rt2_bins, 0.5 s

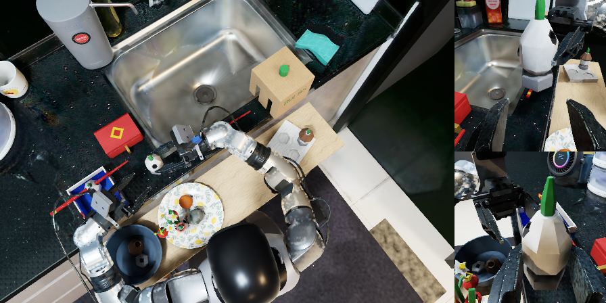R 308 125 160, -6 99 -9, 100 6 -1, 38. L 277 181 139, 52 -85 -10, -85 -53 2, 52. Camera 4 45 1070, 29 -10 -95, -33 -95 0

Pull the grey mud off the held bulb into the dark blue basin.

0 128 128 128 128 128 128 255 136 114 124 127 128 125 86
